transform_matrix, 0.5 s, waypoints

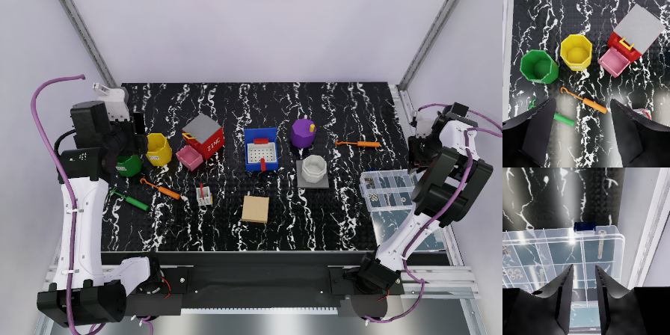R 331 -499 73, 24 1 -97, 3 -100 -1, 19. L 299 326 289, 81 0 -58, 0 -100 0, 61. Camera -176 11 952, 51 1 -86, 0 -100 -1
right matrix: 0.969 0.027 0.245 0.331 0.024 -1.000 0.014 -0.499 0.245 -0.008 -0.969 0.073; gripper: 0.019
left matrix: 0.581 0.002 0.814 0.299 0.005 -1.000 -0.001 0.326 0.814 0.005 -0.581 0.289; gripper: 0.061

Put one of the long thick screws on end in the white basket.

right matrix: 0.984 -0.036 0.176 0.323 -0.036 -0.999 -0.003 -0.520 0.176 -0.003 -0.984 0.061; gripper: 0.018
left matrix: 0.576 0.005 0.817 0.299 0.001 -1.000 0.005 0.325 0.817 -0.002 -0.576 0.288; gripper: 0.062
